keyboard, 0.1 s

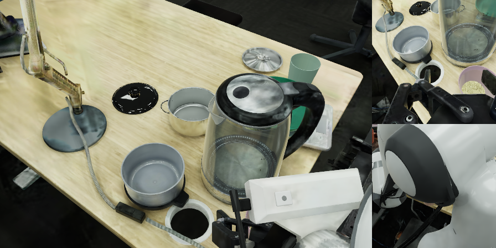R 94 469 245, -28 64 72, 96 17 22, 88. Camera 587, 0 74 68, 100 0 0

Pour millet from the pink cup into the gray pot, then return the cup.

> d5 f1 s4 i1 q1 x1
